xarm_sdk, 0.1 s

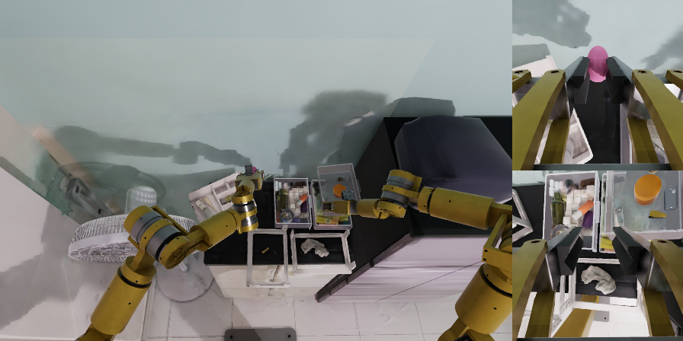R 502 -229 233, 41 15 -90, 4 -99 -15, 34. L 674 44 177, 64 -10 -76, 4 -99 16, 17. Camera 57 56 1273, 50 -2 -87, -1 -100 1
right.set_servo_cartesian([501.9, -228.8, 232.8, -170.6, -24.2, -1.8])
right.set_gripper_position(317)
left.set_servo_cartesian([673.7, 43.8, 177.4, 167.9, -39.0, 10.2])
left.set_gripper_position(162)

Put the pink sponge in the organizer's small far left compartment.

right.set_servo_cartesian([501.9, -228.8, 232.6, -170.6, -24.2, -1.8])
right.set_gripper_position(320)
left.set_servo_cartesian([683.4, 87.9, 183.2, 168.2, -33.9, 18.5])
left.set_gripper_position(142)
